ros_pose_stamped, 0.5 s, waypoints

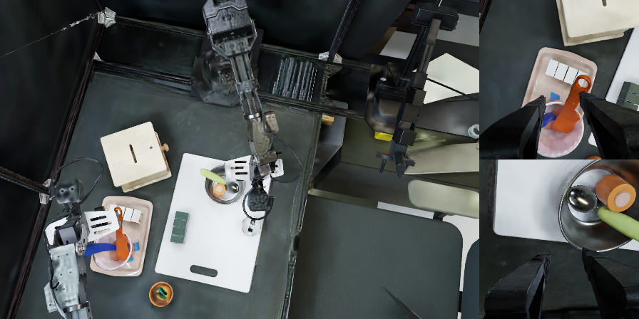R -131 -154 108, 17 1 -99, 95 27 16, 28. L 200 50 262, 17 -43 -89, -91 -41 2, 29. Camera -154 107 1286, 4 -24 -97, -98 -20 1
right_pose: {position: {x: -0.1312, y: -0.1536, z: 0.1075}, orientation: {x: 0.602, y: 0.794, z: 0.054, w: 0.064}}
right_gripper: {position: 0.0275}
left_pose: {position: {x: 0.2002, y: 0.0499, z: 0.2617}, orientation: {x: 0.817, y: -0.525, z: 0.195, w: 0.138}}
left_gripper: {position: 0.0289}

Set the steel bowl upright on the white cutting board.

right_pose: {position: {x: -0.1494, y: -0.2040, z: 0.1682}, orientation: {x: 0.604, y: 0.793, z: 0.059, w: 0.051}}
right_gripper: {position: 0.0279}
left_pose: {position: {x: 0.2002, y: 0.0500, z: 0.2617}, orientation: {x: 0.817, y: -0.525, z: 0.195, w: 0.138}}
left_gripper: {position: 0.0300}
